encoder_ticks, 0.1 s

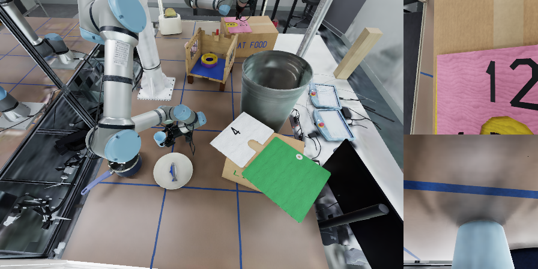R joints 32 -95 108 -127 149 11, 125 -530 60, -85 -14 -51, 15 -99 0, 88. L joints -70 -119 -92 -58 258 -27, 628 643 286, -8 58 -81, 12 -80 -59, 30. Camera 413 -1126 991, -3 57 -82, 100 5 0
2415,969,3272,600,3739,2168,88,1249,692,1003,1388,4985,1739,30

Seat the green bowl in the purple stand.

2470,1021,3276,480,3714,2084,84,1249,692,1003,1388,4985,1739,30
